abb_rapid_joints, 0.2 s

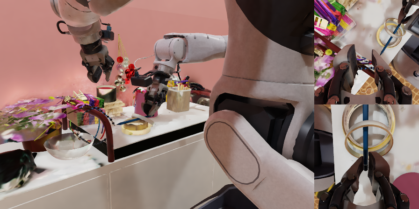R joints -48 -88 18 -68 -52 -37 63, 339 149 48, -7 42 -91, 99 16 0, 7. L joints 102 -38 -91 -111 36 -36 -56, 377 300 181, 37 -44 -82, -76 -64 0, 25. Camera -312 627 279, 76 -60 -24, -61 -79 1
T_ROB_R: MoveAbsJ [-48.3,-87.9,17.7,-68.2,-51.9,-36.6,63.1], vmax, fine, tool0;
T_ROB_R: g_MoveTo 6.7;
T_ROB_L: MoveAbsJ [102.2,-37.6,-90.5,-110.9,36.2,-35.8,-56.1], vmax, fine, tool0;
T_ROB_L: g_MoveTo 25.2;

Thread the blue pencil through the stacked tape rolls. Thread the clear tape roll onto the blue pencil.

T_ROB_R: MoveAbsJ [-47.8,-89.6,17.8,-67.5,-51.5,-35.9,64.1], vmax, fine, tool0;
T_ROB_R: g_MoveTo 0.0;
T_ROB_L: MoveAbsJ [102.2,-37.5,-90.5,-110.8,36.2,-35.8,-56.0], vmax, fine, tool0;
T_ROB_L: g_MoveTo 26.0;
